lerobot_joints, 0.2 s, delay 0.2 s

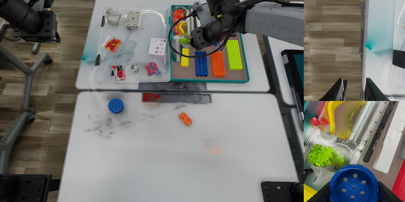R joints 25 133 103 -31 0 0, 504 -160 33, 44 20 -88, 42 -91 0, 48. L joints -16 108 94 -59 -5 -16, 414 302 143, 31 1 -95, 2 -100 -1, 25. Camera 53 -5 553, 37 2 -93, 2 -100 -1
{"right_j1.pos": 25.5, "right_j2.pos": 132.7, "right_j3.pos": 102.6, "right_j4.pos": -31.1, "right_j5.pos": 0.2, "right_j6.pos": 0.2, "right_grip.pos": 48, "left_j1.pos": -15.5, "left_j2.pos": 107.8, "left_j3.pos": 94.5, "left_j4.pos": -59.4, "left_j5.pos": -5.3, "left_j6.pos": -15.8, "left_grip.pos": 25}

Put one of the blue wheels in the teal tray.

{"right_j1.pos": 25.5, "right_j2.pos": 132.7, "right_j3.pos": 102.6, "right_j4.pos": -31.1, "right_j5.pos": -0.1, "right_j6.pos": -0.1, "right_grip.pos": 69, "left_j1.pos": -15.5, "left_j2.pos": 107.8, "left_j3.pos": 94.5, "left_j4.pos": -59.4, "left_j5.pos": -5.3, "left_j6.pos": -15.8, "left_grip.pos": 26}
